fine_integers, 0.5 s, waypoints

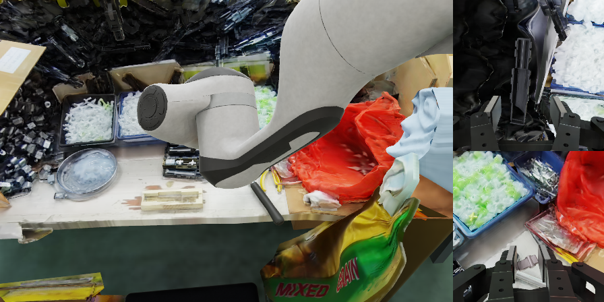R 480 -87 125, 49 -48 -73, -70 -72 1, 22. L 768 191 262, 16 1 -99, -98 -12 -16, 50. Camera -124 -13 727, 69 -4 -72, -8 -100 -2
48029,-8685,12466,24899,-10069,9811,2228,76769,19145,26231,-22655,20006,-1827,4990

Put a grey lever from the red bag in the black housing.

50540,-725,10854,26617,-6651,10773,0,76785,19064,26264,-22649,20015,-1888,4982
